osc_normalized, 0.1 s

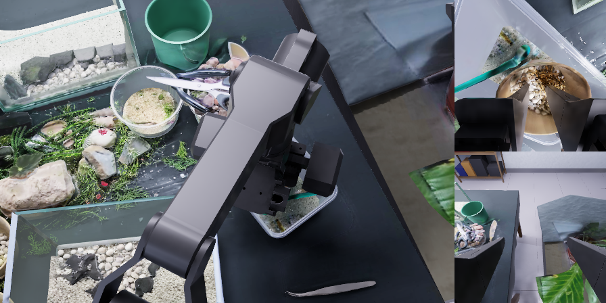R 355 -307 280, 77 0 -64, -1 -100 0, 86. L 339 -52 49, 6 -6 -100, 62 79 -1, 22. Camera 90 96 718, 40 -15 -91, -35 -94 0

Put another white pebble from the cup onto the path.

[0.000, 0.000, 0.000, 0.000, 0.000, 0.000, -1.00, -0.002, 0.012, 0.002, 0.004, 0.002, 0.001, 0.50]
